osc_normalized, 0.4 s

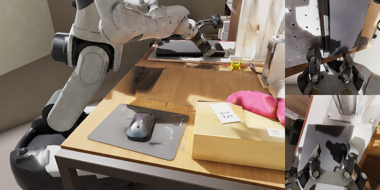R 468 -59 53, 72 35 -60, 6 -89 -45, 77. L 289 162 54, 24 -60 -76, -17 -80 58, 67. Camera 96 -1024 325, 4 89 -46, 100 -6 -4

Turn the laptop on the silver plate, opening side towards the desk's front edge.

[0.023, 0.046, -0.001, -0.015, -0.008, 0.114, -0.26, -0.073, -0.044, -0.001, -0.002, 0.018, 0.115, -0.08]
